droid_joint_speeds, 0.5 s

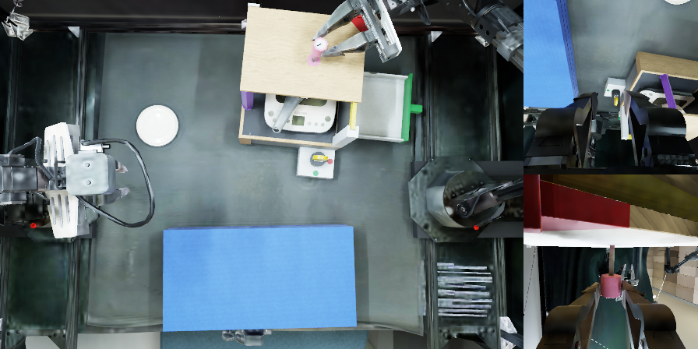R joints -67 12 12 79 86 -114, 269 -115 267, -40 89 -22, -91 -41 -1, 24. L joints 5 -38 27 1 71 -2, 28 216 295, 6 -50 -87, 99 12 0, 25. Camera -4 5 848, 8 -2 -100, 0 -100 2

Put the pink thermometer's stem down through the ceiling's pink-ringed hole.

[0.00, 0.00, 0.00, 0.00, 0.00, 0.00, 1.00, 0.00, 0.00, 0.00, 0.00, 0.00, 0.00, 0.59]
